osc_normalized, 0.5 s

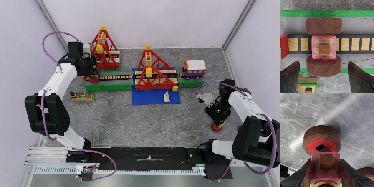R 164 -375 55, -2 0 -100, 66 -75 -1, 31. L 424 311 149, 62 1 -79, 2 -100 1, 55. Camera -110 4 850, 49 3 -87, 1 -100 -3

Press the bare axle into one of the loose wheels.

[-0.011, 0.010, 0.000, 0.000, 0.000, 0.000, 0.60, 0.000, 0.000, 0.000, 0.000, 0.000, 0.000, -0.28]
